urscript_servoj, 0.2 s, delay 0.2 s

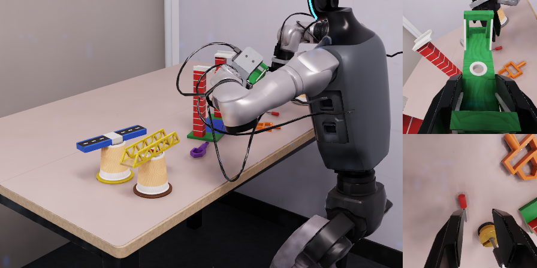R joints -57 -73 43 13 -13 -59 69, 258 -203 69, 5 19 -98, 32 93 19, 30. L joints -39 78 -36 -35 -39 3 -24, 242 10 160, 30 -92 -27, -85 -13 -51, 36. Camera -489 1169 564, 55 -75 -37, -80 -60 1
servoj([-0.9956, -1.2663, 0.7519, 0.2211, -0.2202, -1.0373, 1.2091]) # right
rq_move(161) # right
servoj([-0.6790, 1.3545, -0.6220, -0.6069, -0.6799, 0.0488, -0.4136]) # left
rq_move(143) # left

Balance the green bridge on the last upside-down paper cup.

servoj([-0.7895, -1.4052, 0.6744, 0.1629, 0.2045, -0.9161, 0.9758]) # right
rq_move(111) # right
servoj([-0.5206, 1.1449, -0.7022, -0.3224, -0.1906, -0.3110, -0.3363]) # left
rq_move(179) # left
